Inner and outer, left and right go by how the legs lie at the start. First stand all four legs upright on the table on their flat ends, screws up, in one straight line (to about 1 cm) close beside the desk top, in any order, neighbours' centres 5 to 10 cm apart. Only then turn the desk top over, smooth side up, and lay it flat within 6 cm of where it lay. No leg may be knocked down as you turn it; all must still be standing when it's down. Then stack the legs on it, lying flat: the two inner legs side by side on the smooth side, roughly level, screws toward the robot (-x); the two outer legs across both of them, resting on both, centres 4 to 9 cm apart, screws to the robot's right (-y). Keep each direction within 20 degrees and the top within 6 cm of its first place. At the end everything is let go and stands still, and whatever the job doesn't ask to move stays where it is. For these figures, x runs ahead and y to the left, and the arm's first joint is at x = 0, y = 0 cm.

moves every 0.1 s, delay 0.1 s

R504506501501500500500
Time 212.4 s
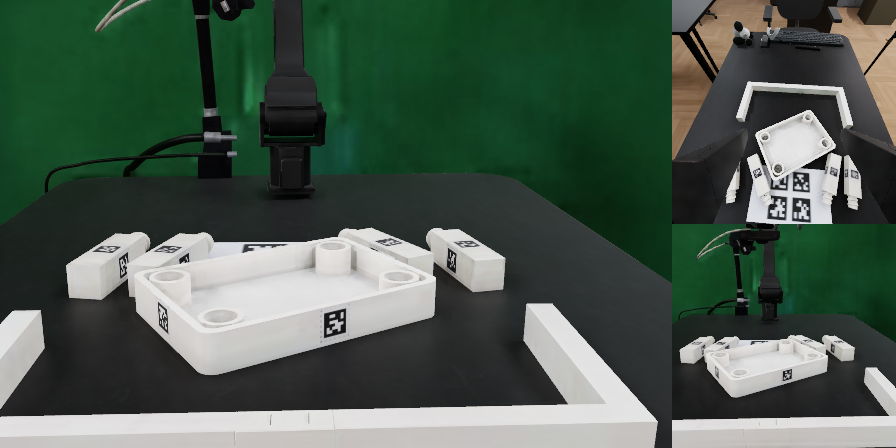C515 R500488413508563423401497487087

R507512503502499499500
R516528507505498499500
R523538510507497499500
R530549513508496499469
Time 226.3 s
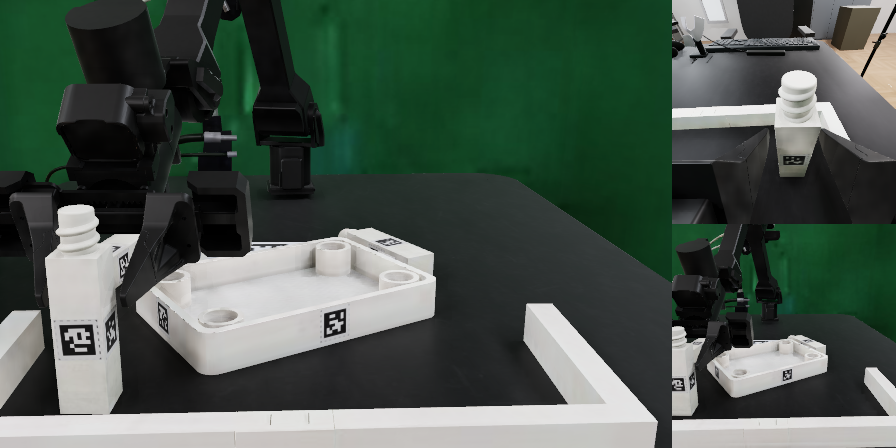C515 R467542355501543410400500499046

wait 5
R500499504
R500498508
R499496519501502497500
R500494527501503494500
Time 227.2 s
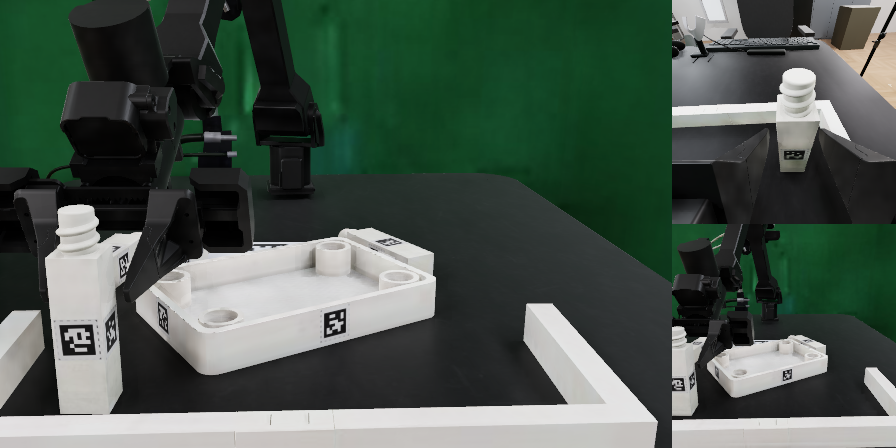C515 R468541358500543410400501500046

R498495532504509484500
R496497533507514474500
R494499532510521464500
R492501532511526458500
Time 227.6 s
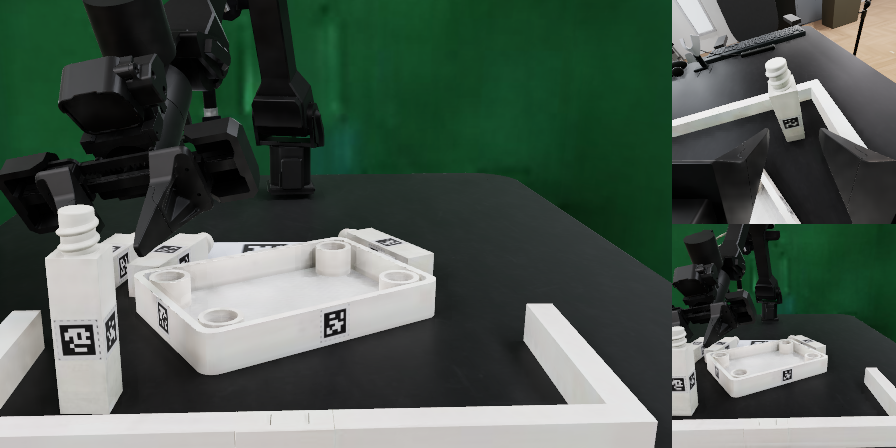C515 R466539371499551414407531520046

R491502531511530457500
R492502531511531458500
R492503531511533459500
R493503532511535460500
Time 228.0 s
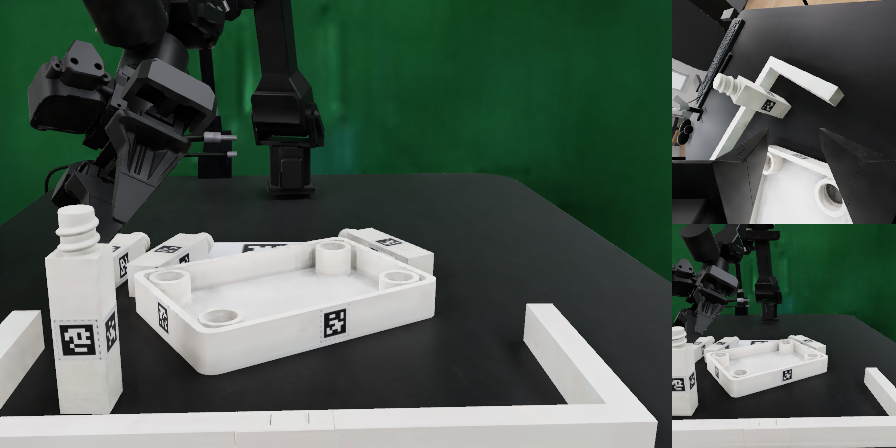C515 R463539383496565425456567560046

R492504532510537462500
R493503531510538464500
R493505531509540465500
R493505531509541466500
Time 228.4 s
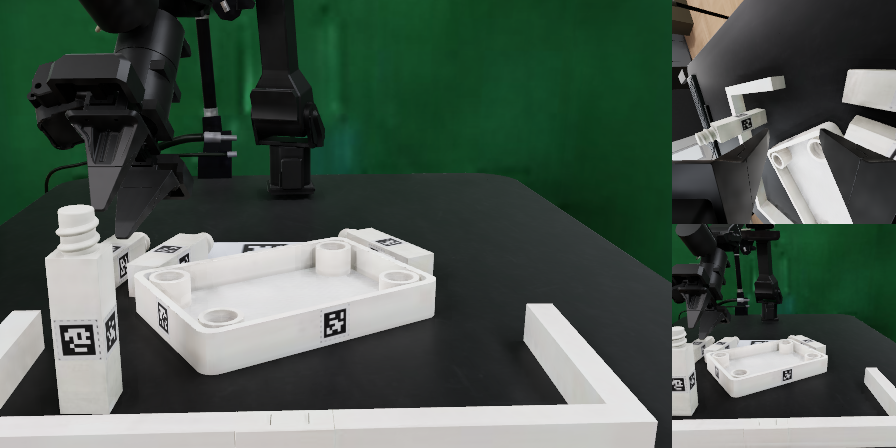C515 R460540395494578438528561574046

R492506531509543468500
R492506531509543470500
R492506530509545472500
R493506530509546473500
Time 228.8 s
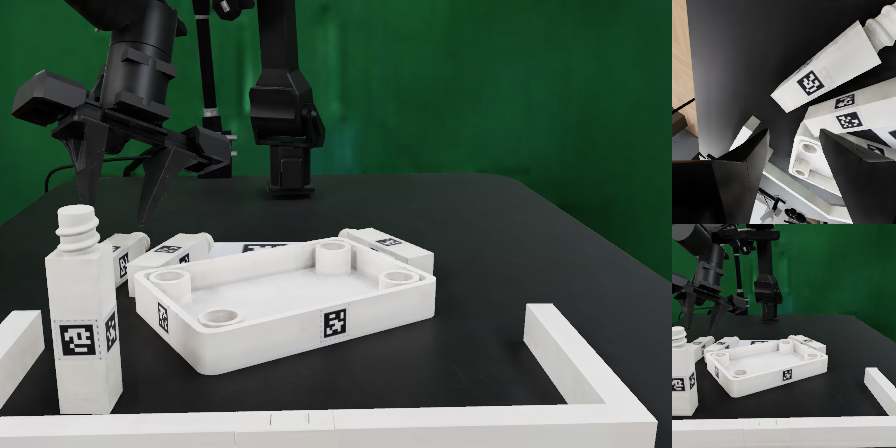C515 R457543408495588452585529544046

R494506528508543477500
R494506525508539480500
R496505518506527487500
R497502511503518492500
